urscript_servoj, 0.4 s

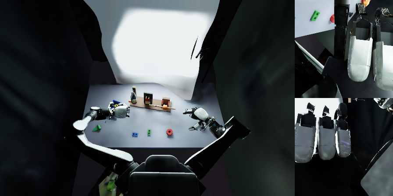R joints -84 -41 59 3 86 -18, 350 -213 159, -23 91 -33, -90 -33 -28, 94, tips 37 138 74, 41 13 82, 22 79 11, 36 77 -2, 48 77 -19. L joints 51 -40 70 65 -65 72, 422 275 142, 44 4 -90, 2 -100 -3, 42, tips 19 -107 82, 20 -38 84, 16 -73 18, 32 -72 8, 49 -71 -4. Camera -127 50 1248, 51 3 -86, 6 -100 0
servoj([-1.4737, -0.7226, 1.0285, 0.0540, 1.5006, -0.3177]) # right
rq_move(0) # right
set_thumb([0.037, 0.138, 0.074]) # right
set_index([0.041, 0.013, 0.082]) # right
set_middle([0.022, 0.079, 0.011]) # right
set_ring([0.036, 0.077, -0.002]) # right
set_little([0.048, 0.077, -0.019]) # right
servoj([0.8900, -0.6897, 1.2209, 1.1333, -1.1304, 1.2590]) # left
rq_move(140) # left
set_thumb([0.019, -0.107, 0.082]) # left
set_index([0.020, -0.038, 0.084]) # left
set_middle([0.016, -0.073, 0.018]) # left
set_ring([0.032, -0.072, 0.008]) # left
set_little([0.049, -0.071, -0.004]) # left

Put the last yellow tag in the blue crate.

servoj([0.8449, -0.8604, 1.5587, 1.1602, -1.2241, 1.0581]) # left
rq_move(167) # left
